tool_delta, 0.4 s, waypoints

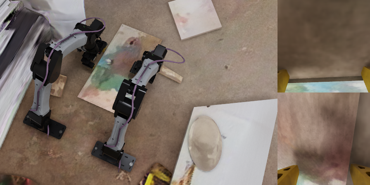R 12 1330 502, -31 94 17, 86 35 -37, 65. L -203 1341 594, 12 99 -7, 47 0 88, 94. Camera 1353, 0 96 29, 100 0 0

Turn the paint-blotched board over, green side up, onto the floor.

R494470501514497498501 L467500499500490503501
